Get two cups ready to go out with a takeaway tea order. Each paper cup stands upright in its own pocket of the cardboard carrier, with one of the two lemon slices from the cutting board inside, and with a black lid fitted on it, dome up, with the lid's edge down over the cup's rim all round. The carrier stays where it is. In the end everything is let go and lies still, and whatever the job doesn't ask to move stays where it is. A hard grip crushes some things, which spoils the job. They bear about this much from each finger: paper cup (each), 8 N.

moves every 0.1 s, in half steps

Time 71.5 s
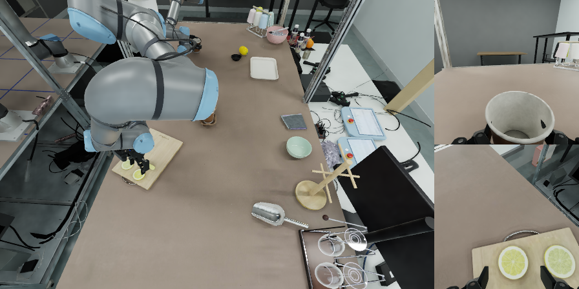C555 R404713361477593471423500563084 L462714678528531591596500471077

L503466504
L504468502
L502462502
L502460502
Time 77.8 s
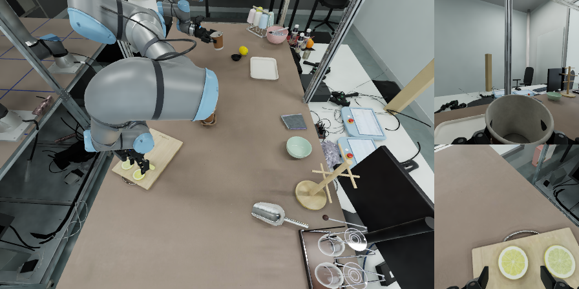C555 R404713361477593471423500563084 L512660584588510454454501411077

L482548395500530498500
L476562364502538496500
L470574335502546496500
L464584310504552497500
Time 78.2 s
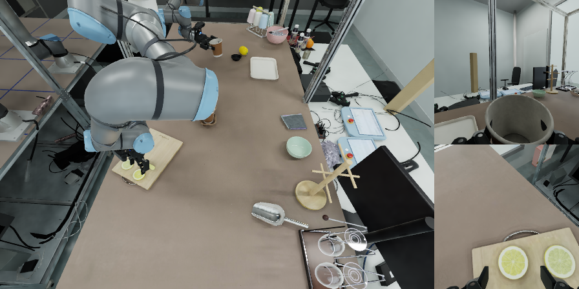C555 R404713361477593471423500563084 L510666569581509442441502419077

L459592290506558497500
L455598275508564499500
L450600264508568499500
L448600260510570501500
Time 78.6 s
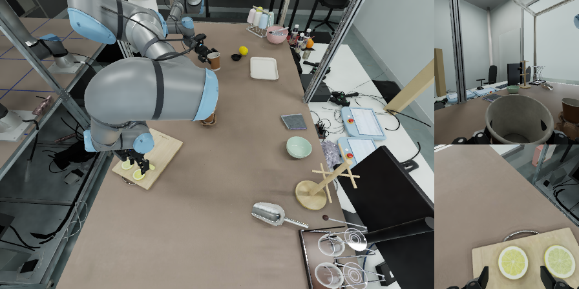C555 R404713361477593471423500563084 L505677542563510423423504437077

L446598260512572503500
L448592264516572504500
L451584274517572506500
L453576287519570506500
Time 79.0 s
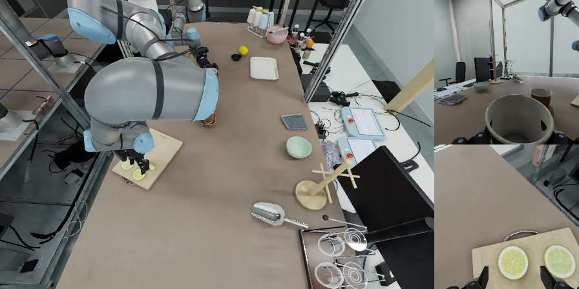C555 R404713361477593471423500563084 L498688514538515409407506463077

L457564305519568508500
L461552324519566508500
L466540345519562510500
L472530366519556510500
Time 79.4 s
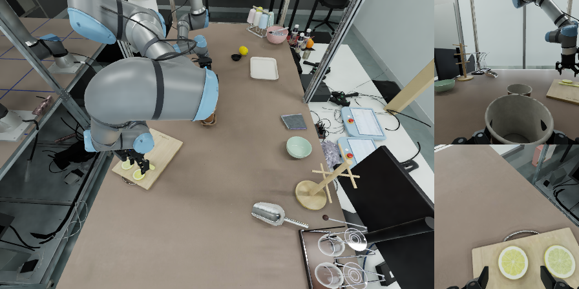C555 R404713361477593471423500563084 L493695491511523403401505490077

L477520386519550510500
L483512407517544510500
L487504428515538508500
L490500446513530508500
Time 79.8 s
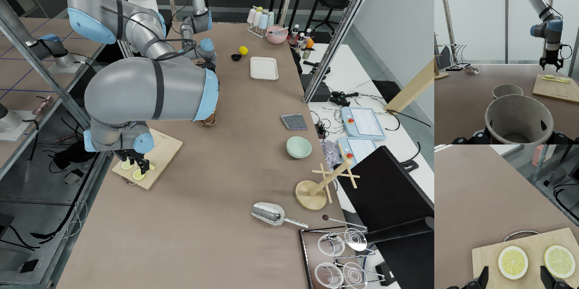C555 R404713361477593471423500563084 L491696479491530405400501510077

L492500463509522505500
L497500477506514503500
L497502488504508502500
L498502496
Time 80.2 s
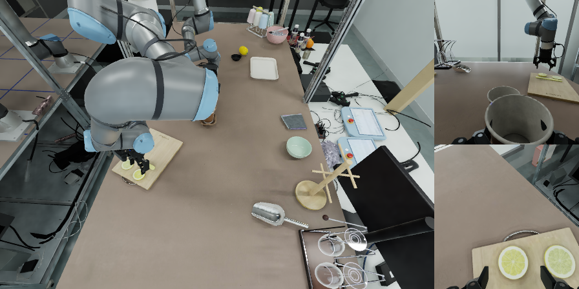C555 R404713361477593471423500563084 L490696475483532407401499517077

hold
hold
L500504500
L500504500
hold
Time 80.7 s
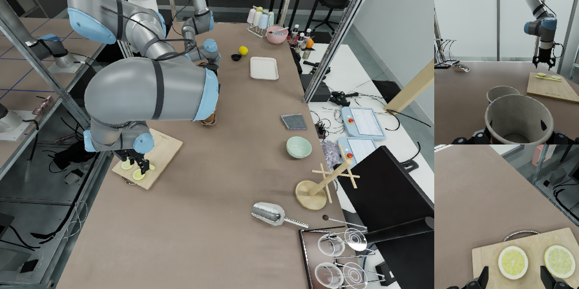C555 R404713361477593471423500563084 L490696475483533407402498518077

hold
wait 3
L502522498
L504566498496500498500
L504588500494500497500
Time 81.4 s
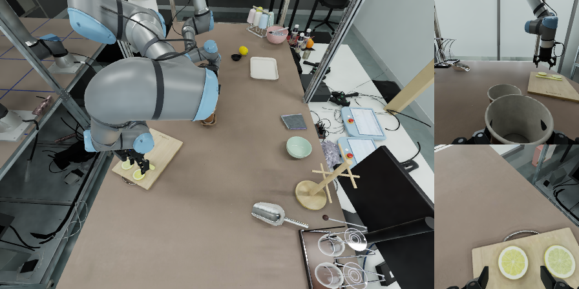C555 R404713361477593471423500563084 L491699475483533407402498517077

L500578500
L498558502
L498536504
L498520504
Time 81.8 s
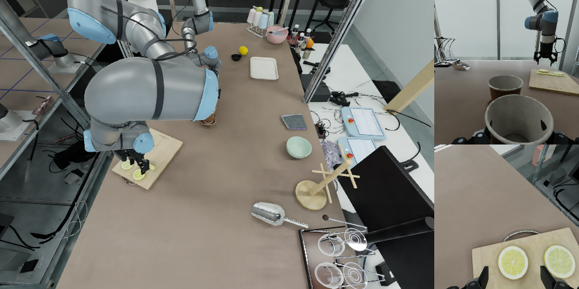C555 R404713361477593471423500563084 L491706475483531406402500517077

L496512503
L496508503
L498504502
hold
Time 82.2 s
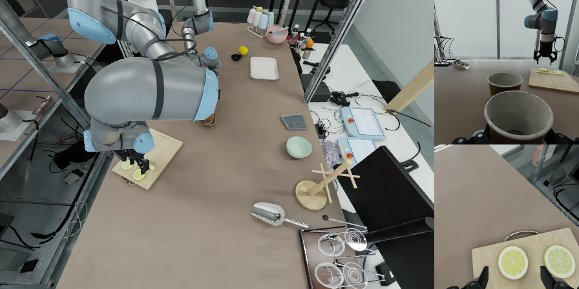C555 R404713361477593471423500563084 L491708475483531406402500517077

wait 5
L500496500
L500496500
hold
hold
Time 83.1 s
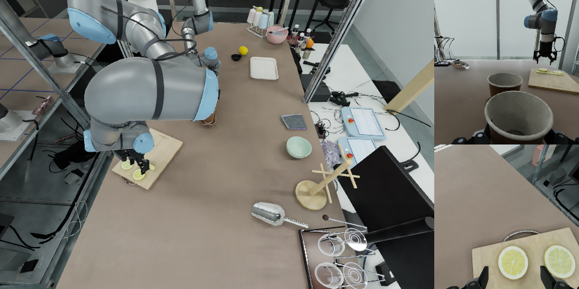C555 R404713361477593471423500563084 L490708475483531406402500518077

hold
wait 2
L502502500500500500506
L502500500500500500506
L502500500500500500506
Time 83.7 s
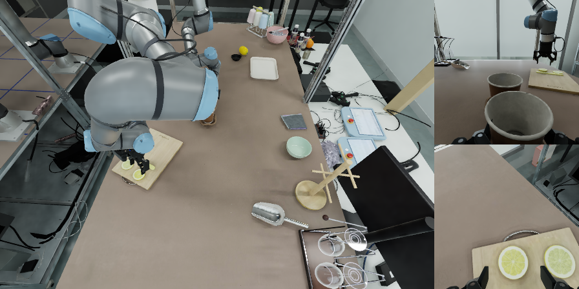C555 R404713361477593471423500563084 L490708475483531406402500518080

L502500500500500500506
hold
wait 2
L506496533
L517484595
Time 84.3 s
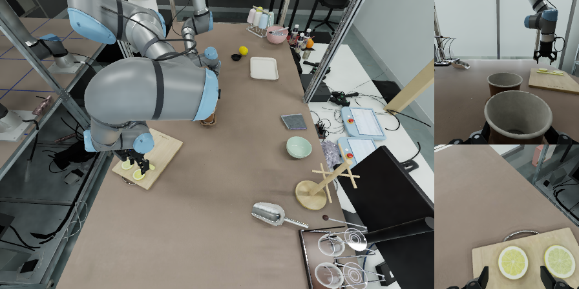C555 R404713361477593471423500563084 L491708477483531406402500518083

L521476627
L519476613
L512482582
L506488547
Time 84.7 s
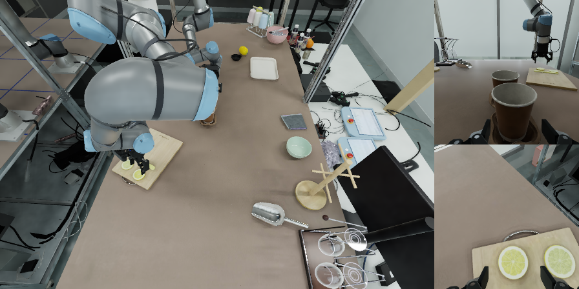C555 R404713361477593471423500563084 L493705490483531406402500518083

L503492523
L501496508
hold
L499500494
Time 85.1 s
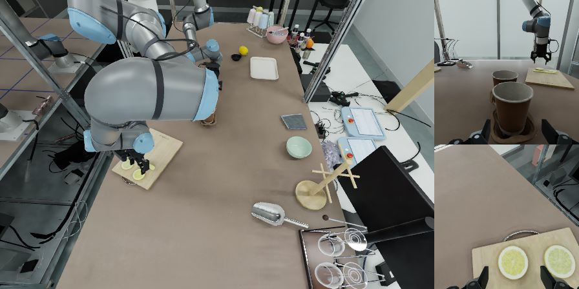C555 R404713361477593471423500563084 L494704493483531406402500518083

L499502492
L499502490
L499502492
L499502494
L497502496
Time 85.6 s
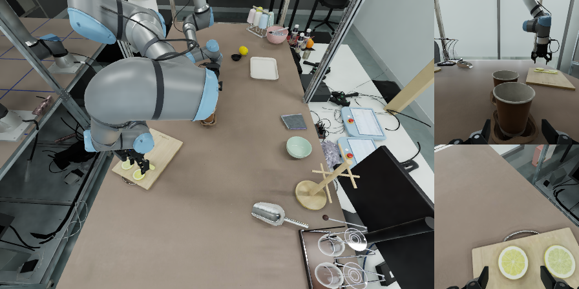C555 R404713361477593471423500563084 L494705492483531406402500517083

L496502498
hold
hold
hold
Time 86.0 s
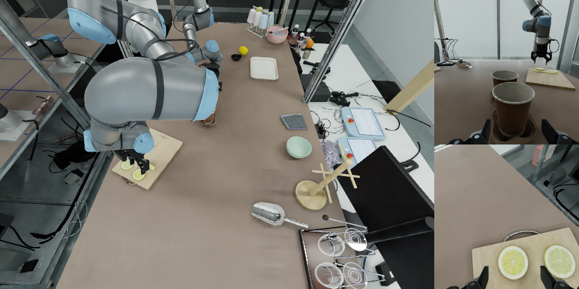C555 R404713361477593471423500563084 L494705491483531406402500518083

hold
hold
R500500500500500500490
R502500500500500500490
R502500500500500500490
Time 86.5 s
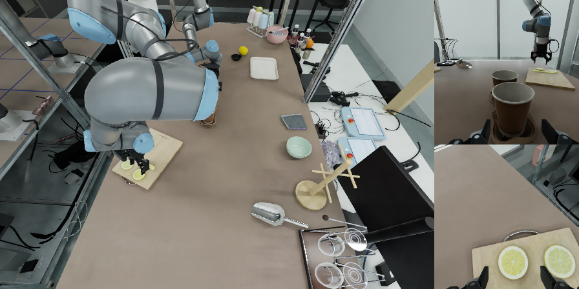C555 R404713361477593471423500563081 L493705491483531406402500518083

hold
hold
hold
hold
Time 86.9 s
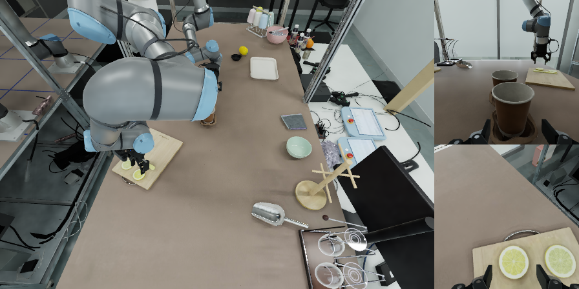C555 R404713361477593471423500563074 L493705492483531406402500518083

hold
R497514496502500496500
R493546487511500489500
R488576484520500482500
R486582486524500483500
R487566490520502486500
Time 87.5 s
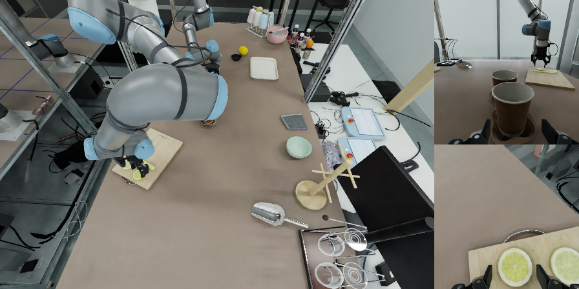C555 R403720359482596476422501563074 L493705492483531406402500518083

R490542497515502492500
R494522499509502495500
R498512500
R498506500
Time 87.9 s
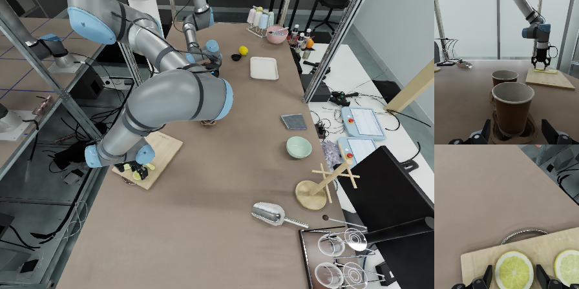C555 R402724359485597481423500564074 L494705492483531406402500518083

hold
hold
hold
hold
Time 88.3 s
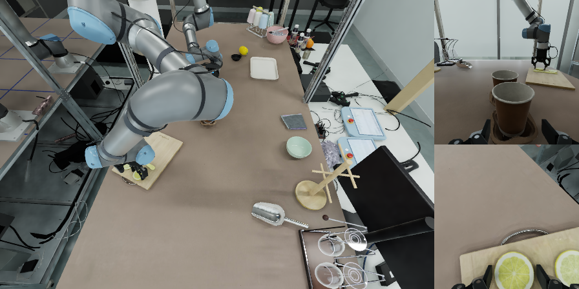C555 R402724359485597482423500564074 L494705492483531406402500518083

hold
hold
R502498500500500502461
R502498500500500502461
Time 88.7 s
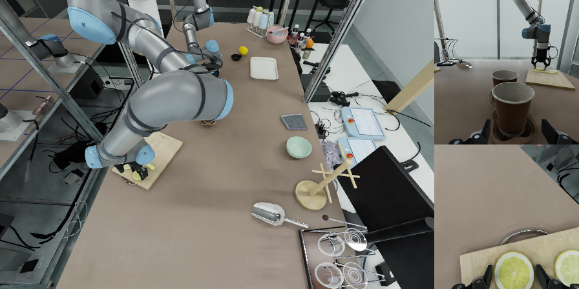C555 R402724358485597482423500564074 L494705492483531406402500518083

R502498500500500500461
hold
R498500502500500500471
R500494502500500500474
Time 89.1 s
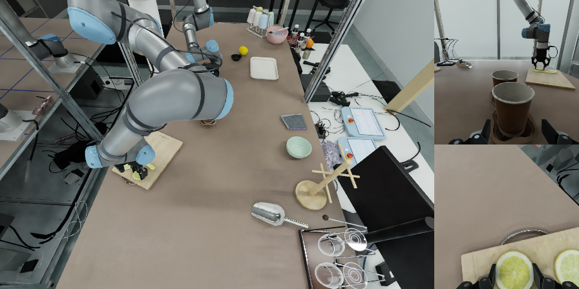C555 R402724358484597481423500564062 L494705492483531406402500518083

R502496500500500500474
R502496500500500500474
hold
R504490500496498502490
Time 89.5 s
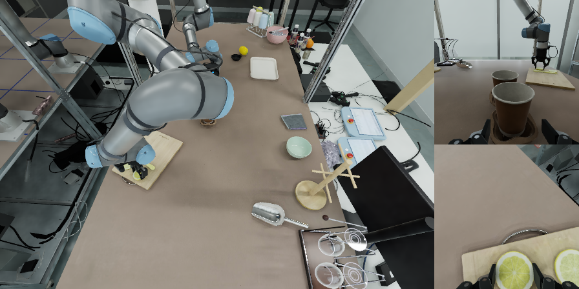C555 R402723359484597481423500564062 L494705492483531406402500518083

R508466501487498505490
R514432504478496512490
R515400510472498519490
R514382520471500525490
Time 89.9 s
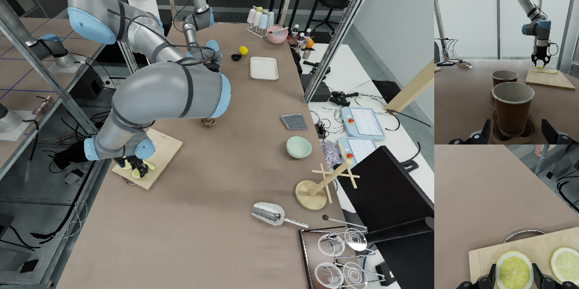C555 R403717359481595474422501563062 L494705492483531406402500518083

R511390524477502523490
R508418519484502518490
R504448515491502511490
R501472506495502505490
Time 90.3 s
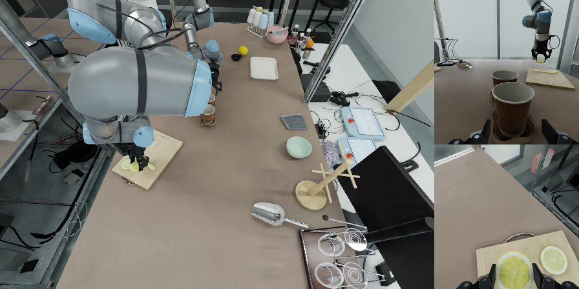C555 R404706361473590467423500563062 L494705492483531406402500518083

R502486502
R500494500
hold
hold
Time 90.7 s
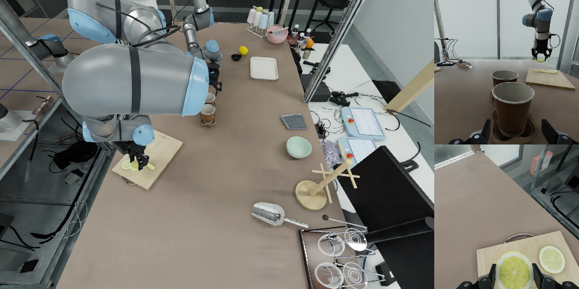C555 R404705362472590466423500564062 L494705492483531406402500518083

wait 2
R504506517502504496490
R519518563510518487490
R544532632520540470490
R591540716534568452490
R583534693529560457490
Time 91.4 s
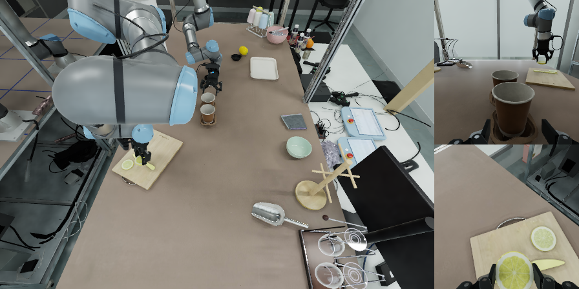C555 R409708374478594476433503574062 L494705492483531406402500518083

R639522750541580443490
R616510691533562458490
R684484746545584443490
R650480689538566456490
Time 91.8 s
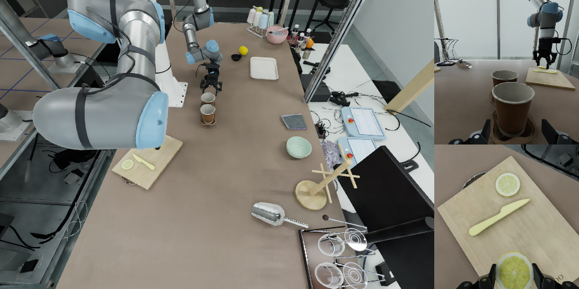C555 R424710401494600495458502591062 L494705492483531406402500518083

R729438739552590440490
R687442684542570453490
R647450637533554464490
R714398663546572451490
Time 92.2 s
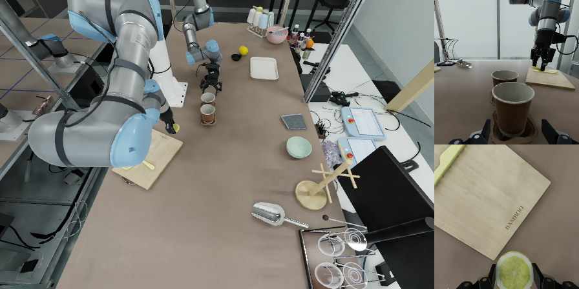C555 R446704423515598511487491599062 L494705492483531406402500518083

R670414623537556462490
R761338658557582442490
R711362620548566453490
R663388588537550464490
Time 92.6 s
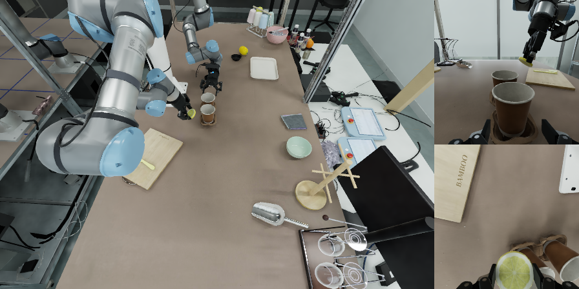C555 R471690440538590522511472595062 L494705492483531406402500518083

R713324590552564454490
R665358566541550465490
R725276569561568449490
R677316550547554459490
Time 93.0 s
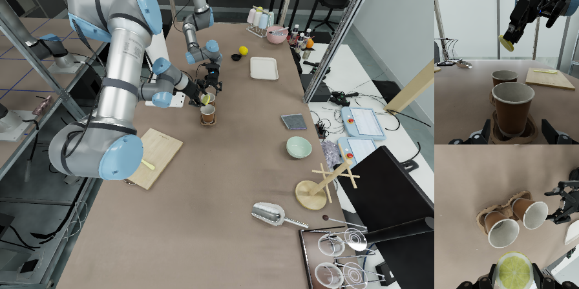C555 R493672449558577526526452584062 L494705492483531406402500518083

R705256539561564449490
R652308524547548459490
R660272511554550454490
R614326504540536467490
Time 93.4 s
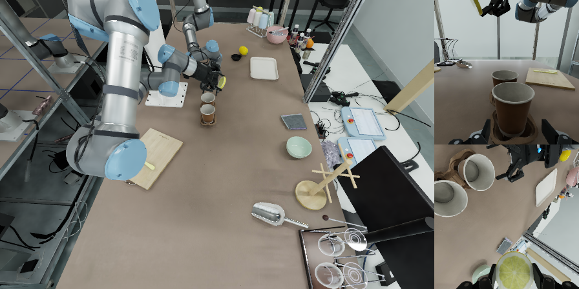C555 R514647453577559525532431564062 L494705492483531406402500518083

R609316495543536465490
R586346492536530472490
R561386491527522479490
R539424495518514486490
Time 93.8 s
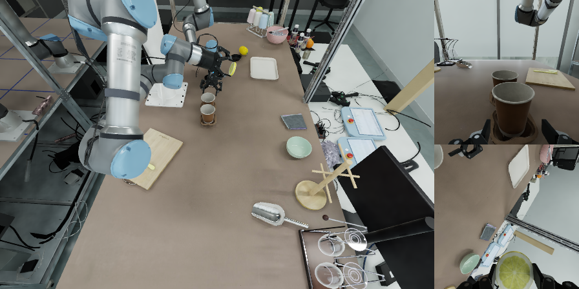C555 R525629452586546523531418549062 L494705492483531406402500518083

R521458496509508491490
R510478499505504495490
R506488501
R502492500
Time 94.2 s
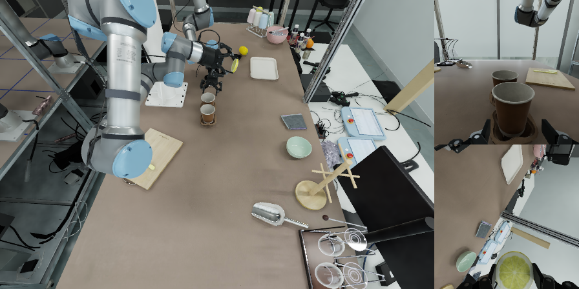C555 R527625452588543522530416546062 L494705492483531406402500518083

R502494500
hold
hold
hold
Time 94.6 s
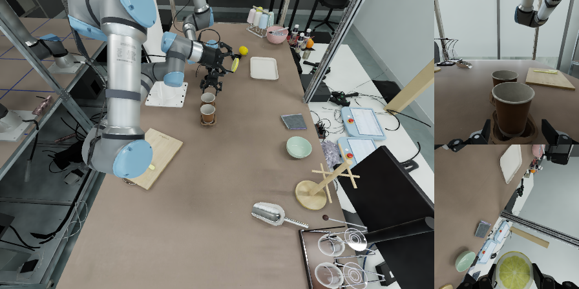C555 R527624452588542522529416545062 L494705492483531406402500518083

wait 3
L502480504494494501500
L504436515480482502500
L507388529463472504500
L504374535459468505500
L504396531467474504500
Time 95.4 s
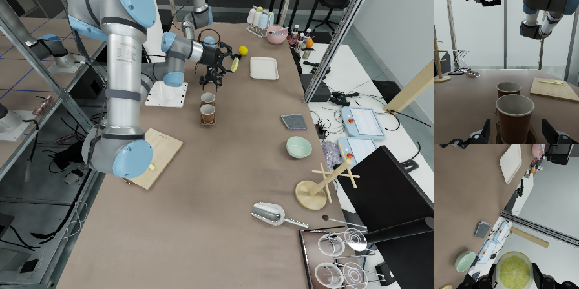C555 R527624452588542522529416546062 L494695494492520402400500508083

L501428522477482503500
L500460514488490503500
L499480506494496501500
L500490504
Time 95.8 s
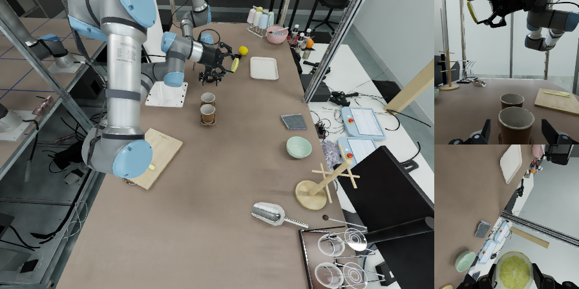C555 R527624452588542522529416546062 L495688496497513401400500503083

L498496502
hold
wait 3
L515480480494496503500
L553420432476488513500
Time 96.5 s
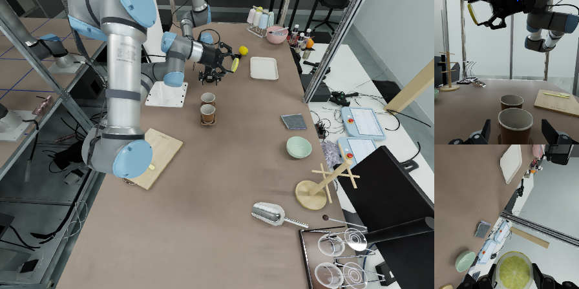C555 R527624452588542522529416546062 L495687496498511401400499502083

L602336373450480526500
L597344383453482525500
L630274355433480536500
L600320391448486528500
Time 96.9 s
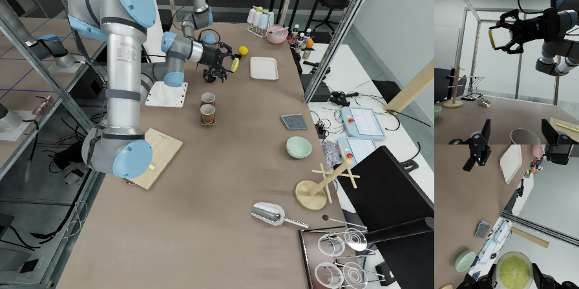C555 R527624452588542522529416546062 L506668481505491400401488496083

L619268381433486536500
L589320414448490528500
L595294415442492531500
L581318433449496526500
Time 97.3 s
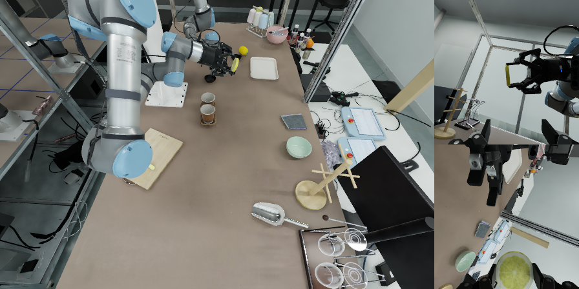C555 R527624452588542522529416546062 L517645469512469406404474496083

L562362453461498520500
L542406471474498513500
L526448485485500506500
L515472492494500503500
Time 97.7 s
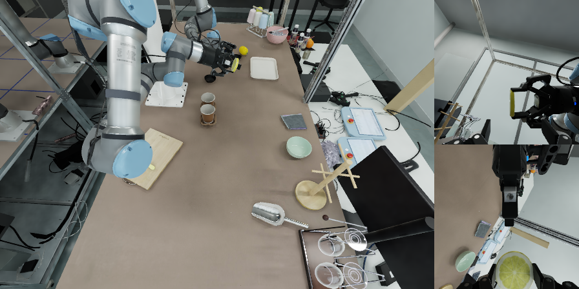C555 R527624452588542522529416546062 L523631465515458410406467499083

L509486495
L506492497
L506496499
L504498500
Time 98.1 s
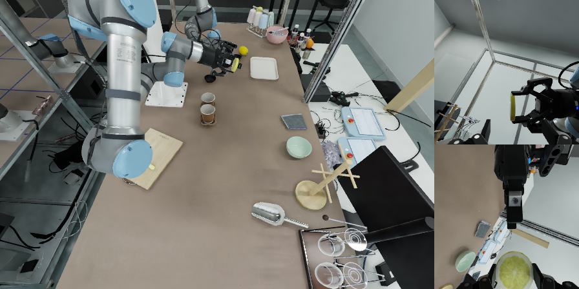C555 R527624452588542522529416546062 L524630464515457411406467500083

hold
hold
hold
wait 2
L498502500500500500460
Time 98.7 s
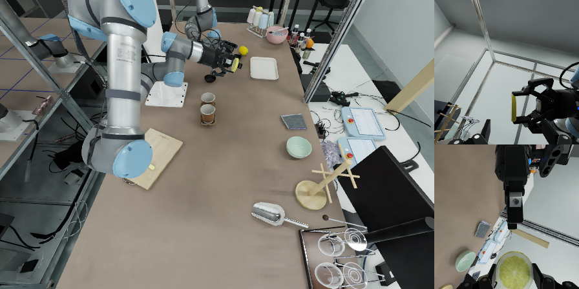C555 R527624452588542522529416546062 L524630464516458411406467499083

L498502502500500500460
L498502500500500500460
hold
L498500500500500500470
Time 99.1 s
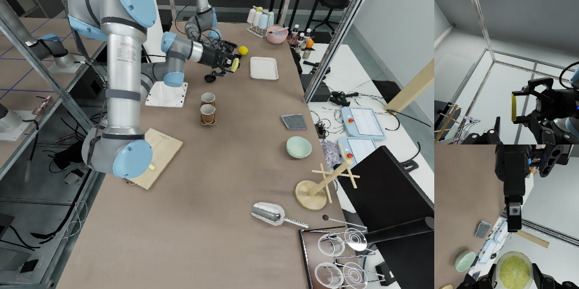C555 R527624452588542522529416546062 L524630464516458411406467499048

L498500500500500500486
hold
hold
hold
